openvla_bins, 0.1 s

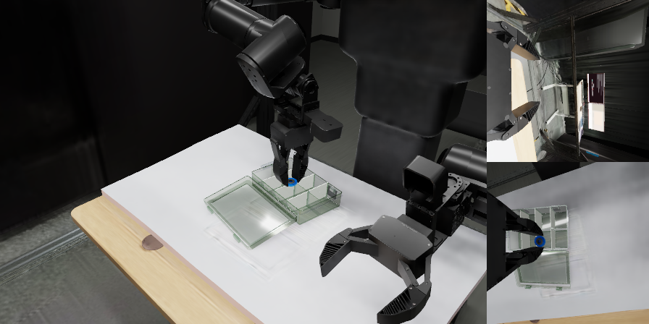R 108 37 939, 1 85 52, -85 28 -44, 28. L 128 184 533, -78 52 -35, -59 -40 70, 94. Camera 608, -1 -85 -52

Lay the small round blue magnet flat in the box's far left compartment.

131 130 125 127 126 127 45 128 128 128 128 128 128 255
